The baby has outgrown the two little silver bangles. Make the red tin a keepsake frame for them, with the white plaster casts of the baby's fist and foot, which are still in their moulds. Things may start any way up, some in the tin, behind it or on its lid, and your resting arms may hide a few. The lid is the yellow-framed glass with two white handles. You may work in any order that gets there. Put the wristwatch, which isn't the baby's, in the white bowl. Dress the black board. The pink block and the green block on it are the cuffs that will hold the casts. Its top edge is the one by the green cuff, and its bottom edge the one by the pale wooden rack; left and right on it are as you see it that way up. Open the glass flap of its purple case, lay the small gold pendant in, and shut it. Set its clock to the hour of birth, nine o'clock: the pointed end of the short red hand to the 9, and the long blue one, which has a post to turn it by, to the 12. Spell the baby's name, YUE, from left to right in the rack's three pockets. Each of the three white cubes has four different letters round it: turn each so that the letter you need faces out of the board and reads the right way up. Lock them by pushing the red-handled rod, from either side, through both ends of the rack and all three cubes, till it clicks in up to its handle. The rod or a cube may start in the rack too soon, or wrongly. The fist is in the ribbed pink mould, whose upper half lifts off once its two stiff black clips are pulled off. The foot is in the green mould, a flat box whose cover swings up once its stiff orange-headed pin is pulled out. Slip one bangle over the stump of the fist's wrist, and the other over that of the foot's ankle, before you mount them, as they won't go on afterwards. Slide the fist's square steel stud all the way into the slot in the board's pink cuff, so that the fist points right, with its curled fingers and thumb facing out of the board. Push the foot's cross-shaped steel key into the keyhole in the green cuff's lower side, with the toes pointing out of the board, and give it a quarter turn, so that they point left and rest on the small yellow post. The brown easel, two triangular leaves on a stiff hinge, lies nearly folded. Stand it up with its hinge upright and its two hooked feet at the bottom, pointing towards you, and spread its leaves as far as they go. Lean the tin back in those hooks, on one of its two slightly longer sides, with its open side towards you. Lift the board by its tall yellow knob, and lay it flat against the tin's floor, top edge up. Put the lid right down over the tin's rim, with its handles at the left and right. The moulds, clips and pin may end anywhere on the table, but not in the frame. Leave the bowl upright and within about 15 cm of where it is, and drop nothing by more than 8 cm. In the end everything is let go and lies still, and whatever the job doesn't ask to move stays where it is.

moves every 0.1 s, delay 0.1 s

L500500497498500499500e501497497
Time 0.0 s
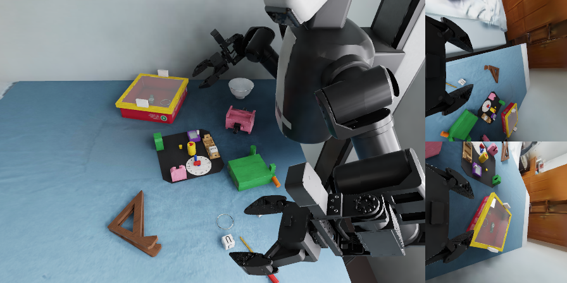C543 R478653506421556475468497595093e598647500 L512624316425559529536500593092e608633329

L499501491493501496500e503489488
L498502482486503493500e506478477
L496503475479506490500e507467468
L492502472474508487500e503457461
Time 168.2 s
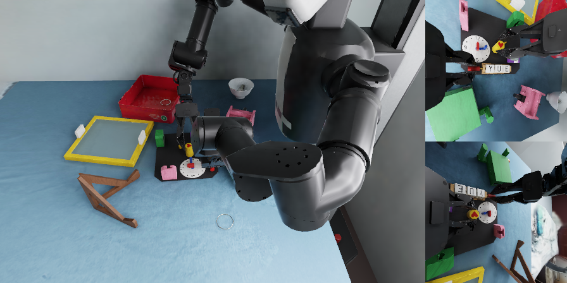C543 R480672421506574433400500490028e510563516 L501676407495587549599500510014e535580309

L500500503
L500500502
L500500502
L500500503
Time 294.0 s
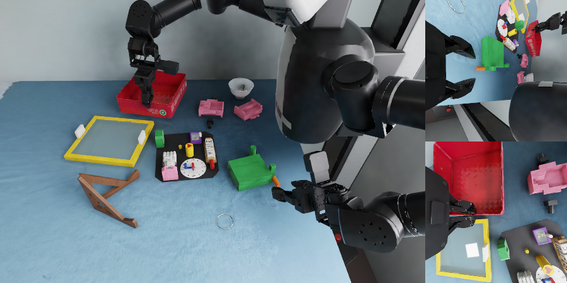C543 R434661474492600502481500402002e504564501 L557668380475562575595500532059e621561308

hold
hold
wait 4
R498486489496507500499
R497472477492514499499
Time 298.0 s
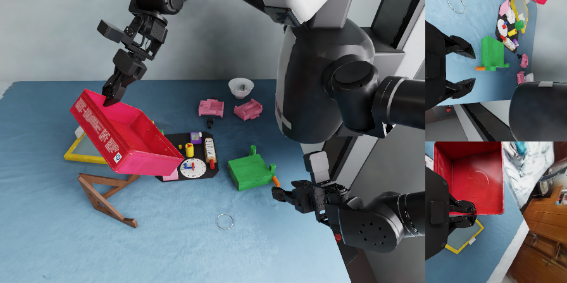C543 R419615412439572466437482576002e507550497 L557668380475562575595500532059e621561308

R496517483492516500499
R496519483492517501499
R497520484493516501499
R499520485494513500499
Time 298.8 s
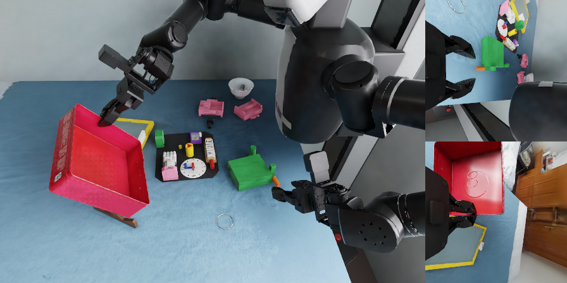C543 R415627402426565481472496596002e502565489 L557668380475562575595500532059e621561308

R499507496498504501499
R499505495498504501499e498513496
R500506496498504500499e498514495
R500506495498503500499
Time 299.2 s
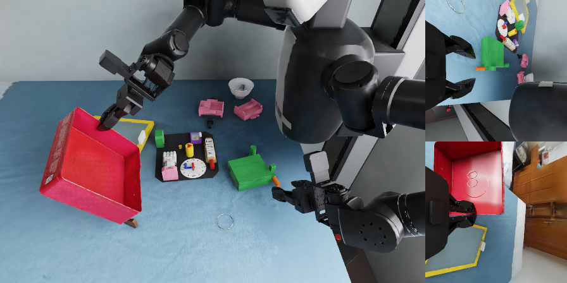C543 R414629401425564484478498598002e502569486 L557668380475562575595500532059e621561308

R499504496498503500499
R499502497
R500501498
hold
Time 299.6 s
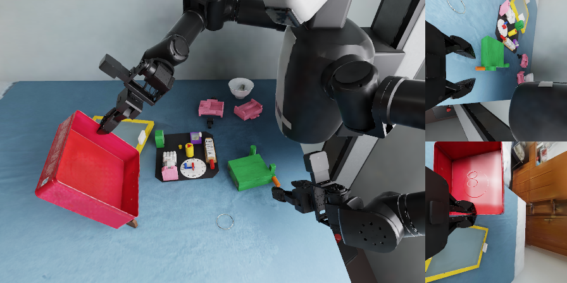C543 R414631400424564485481500598002e501572485 L557668380475562575595500532059e621561308

hold
hold
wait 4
R500506500
R501512501
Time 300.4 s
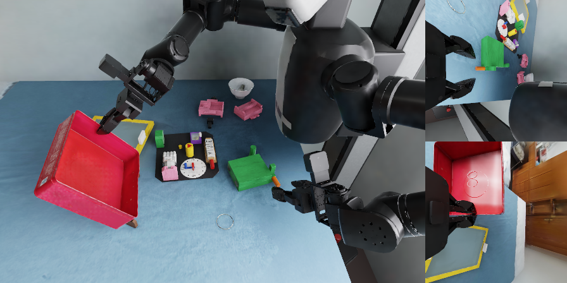C543 R414631399424563485481501598002e501572485 L557668380475562575595500532059e621561308

R501514501
R501512501
R500506501
R500506501
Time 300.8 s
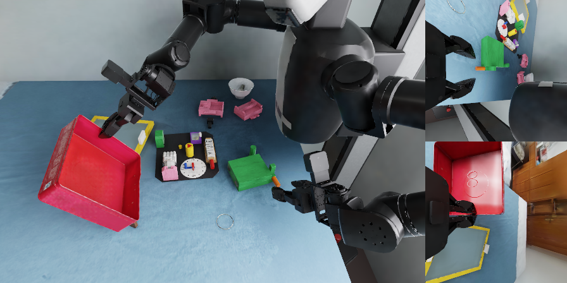C543 R414635399424564485481501598002e501574485 L557668380475562575595500532059e621561308

R500506501
R500508501
R500507500
R500505500e500509500
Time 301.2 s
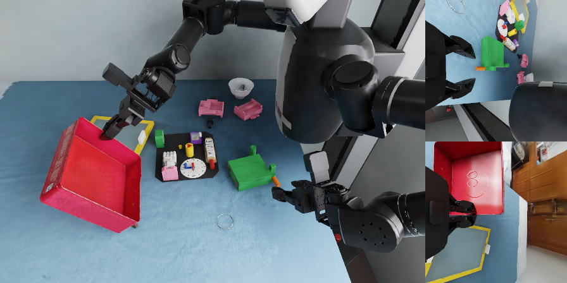C543 R414637400424564485481501598002e501575485 L557668380475562575595500532059e621561308

R500504500e500509500
R500505501
R499503502
R499501502
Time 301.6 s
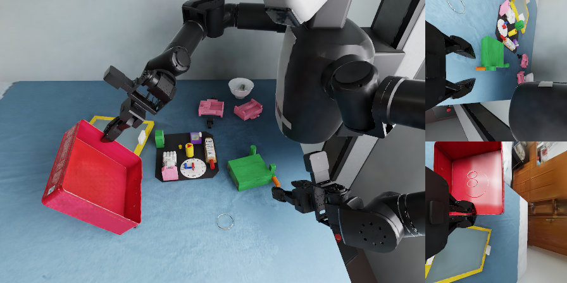C543 R415639399424564485481501598002e501578485 L557668380475562575595500532059e621561308

R499500502
R499500502
R499500502
hold
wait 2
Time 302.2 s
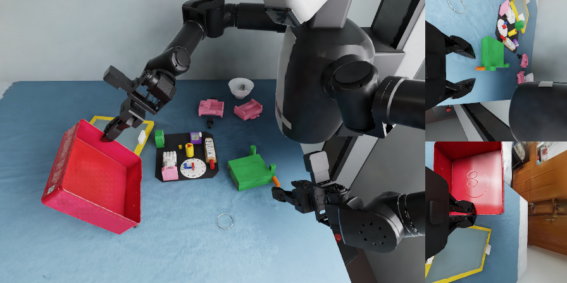C543 R414639400424564485481501598002e501578485 L557668380475562575595500532059e621561308

hold
R500501500
R500502500
R500502500501500500524
R500502500500500500524
R501502500500500500519
R501503500500500499507
R501503500
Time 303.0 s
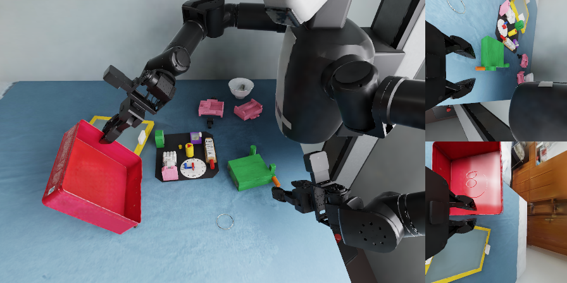C543 R414638400424563485481501598023e501578485 L557668380475562575595500532059e621561308

R502503500
R502503499
R502503499
R510496501
R518489502
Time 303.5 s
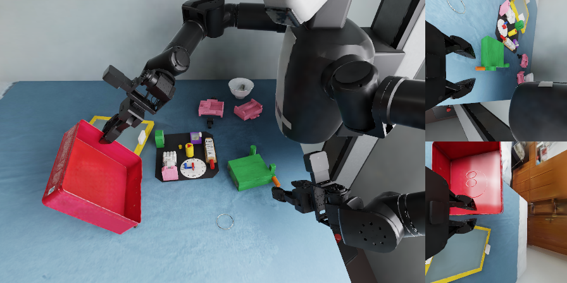C543 R414638400424563485481501598024e501577486 L557668380475562575595500532059e621561308

R520485502
R520485502
R521486502
R521485502
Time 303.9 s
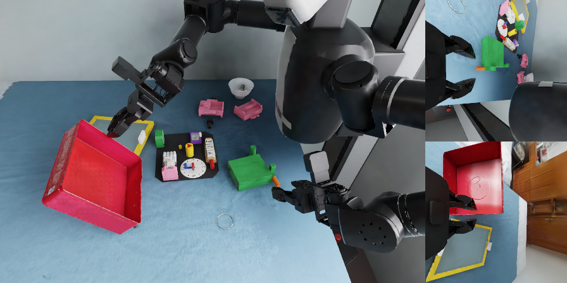C543 R422632402424564485481501598024e501575490 L557668380475562575595500532059e621561308

R513492501
R504498500
R501502501
R501502501
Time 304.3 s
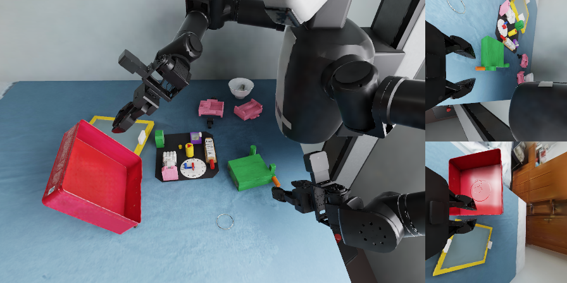C543 R426629402424563485481501598024e502573493 L557668380475562575595500532059e621561308

R501502500
R502502500
R502502500
R502502500
R501502500
R501502500
R501502500
R501502500
R501502500
R501502500 L499502504500499500471
L498505507500499500471
L498505509500500500477
L499504508500501500492
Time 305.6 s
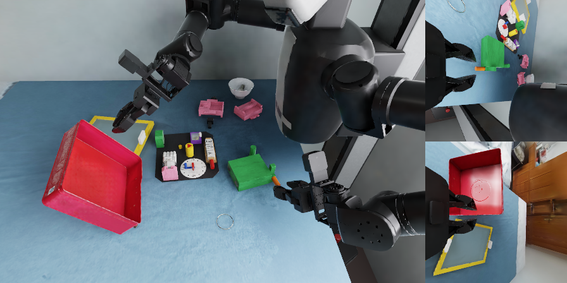C543 R426629402424564485481501598024e502573493 L557670381474562574594500533035e620562308

L499502506
L499502505
L499503506
L499503506
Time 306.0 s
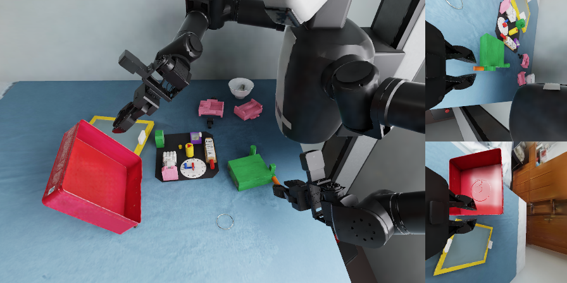C543 R426629402424564485481501598024e502574493 L556671383475562574595500533031e618564306

L499502506501500501500
L499502505
L499503504
L499503503
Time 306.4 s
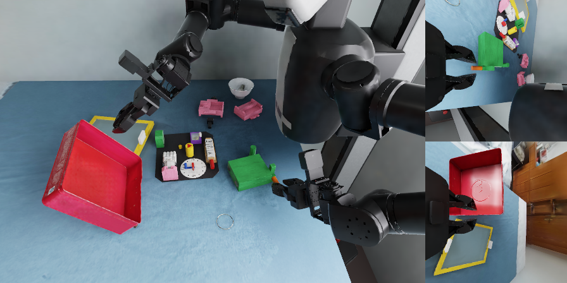C543 R426629402424564485481501598024e502574493 L556672386474561575595500533031e617566305

L500503503
L500503503
L499502503
L499502502
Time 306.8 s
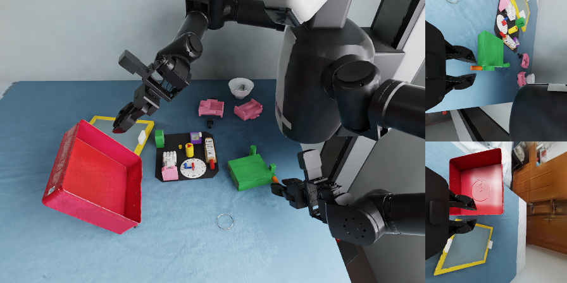C543 R426629402424564485481501598024e502574493 L555673387474561575594500533031e616567304

L499501502
L500501502
L500502503
L499502503
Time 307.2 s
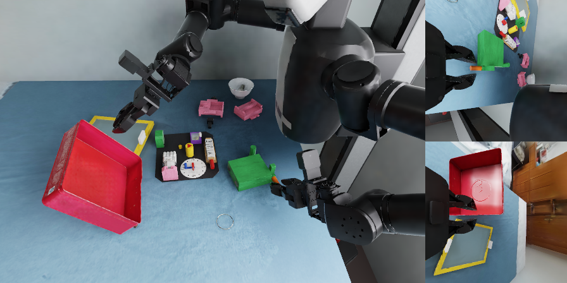C543 R426629402424564485481501598024e502574493 L555674387474561574594500533031e615568304

L499501503
L499501502
L500501503
L500501503
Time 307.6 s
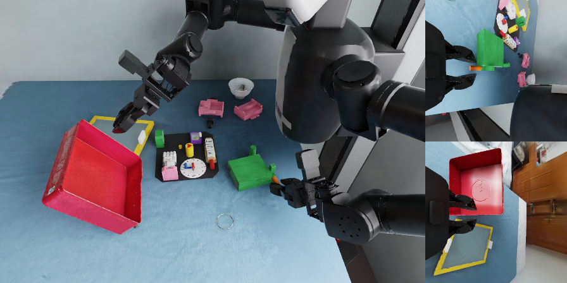C543 R426629402424564485481501598024e502574493 L555674388474561574595500533031e615569303

L500501503
L499501502
L500500501500500500470
L500500500500499500470
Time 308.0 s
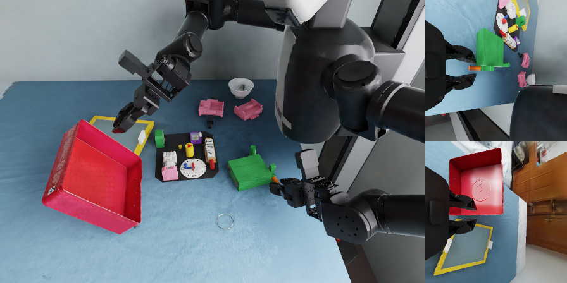C543 R426629402424564485481501598024e502574493 L555675389474561575595500533026e614570303

L500500500500500500479
L500500501500500500487
L500500501500500500487
L500500501500500500487
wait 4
L498500505500505500490
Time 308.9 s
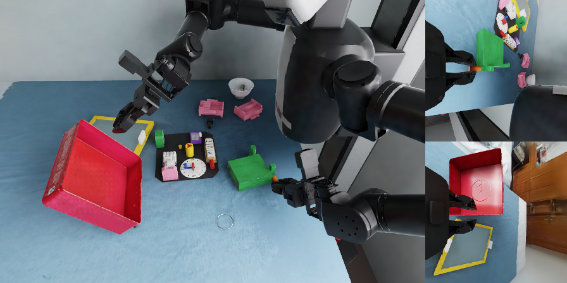C543 R426629402424564485481501598024e502574493 L555675389474561574594500533014e613570303

L496500511500509500490
L494499514500511500490
L495499511500509500490
L494499511500509500490
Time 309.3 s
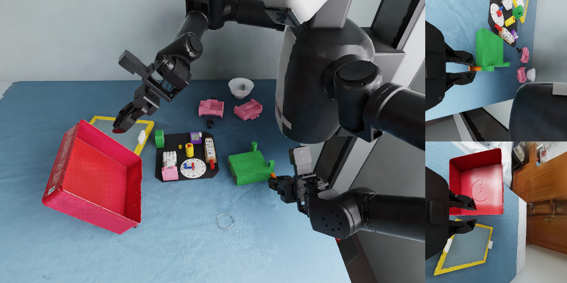C543 R426629402424564485481501598024e502574493 L553675393483562577597500522014e608574300

L493499512500509500490
L493499513500510501490
L494499511500508501490
L494499511500508500490
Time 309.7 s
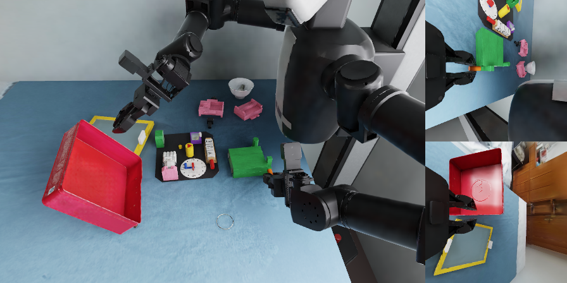C543 R426629402424564485481501598024e502574493 L551675397492562578600500510014e599578297

L493499512500509500490
L492499513501510501490
L493499511501508501490
L492499511500507500490
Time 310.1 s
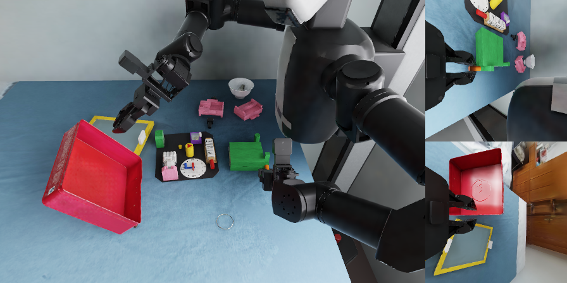C543 R426629402424564485481501598024e502574493 L549675402502562579600500497014e588582295

L492499512500508500490
L491499512500509501490
L493499510500507501490
L492499510500507501490
